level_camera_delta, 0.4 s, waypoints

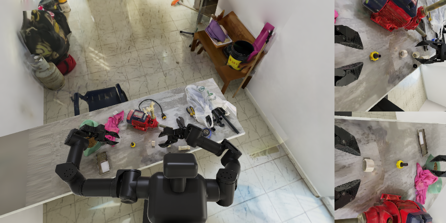R -70 1277 451, -72 70 1, 0 -2 100, 57. L -368 1235 443, 71 71 -3, -3 0 -100, 32. Camera 1337, -1 88 48, 100 1 0

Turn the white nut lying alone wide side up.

R479502493497505504496 L500500500500500500501
